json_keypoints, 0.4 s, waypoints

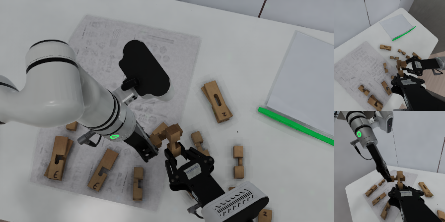R 319 10 150, 60 69 -39, 69 -70 -18, 19. L 315 60 183, 6 -27 -96, -68 -72 16, 19. Camera 157 -17 949, 28 7 -96, 26 -97 0
{"right": {"points": [246.7, -73.8, 197.8, 305.3, 23.3, 153.9, 332.4, -4.1, 147.1]}, "left": {"points": [307.7, 91.5, 298.6, 301.4, 45.7, 186.1, 327.8, 73.7, 180.0]}}

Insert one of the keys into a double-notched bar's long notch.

{"right": {"points": [241.7, -74.2, 175.7, 312.5, 17.4, 142.6, 326.2, 3.3, 139.0]}, "left": {"points": [306.8, 91.7, 298.4, 307.7, 52.2, 184.7, 321.2, 66.7, 181.5]}}
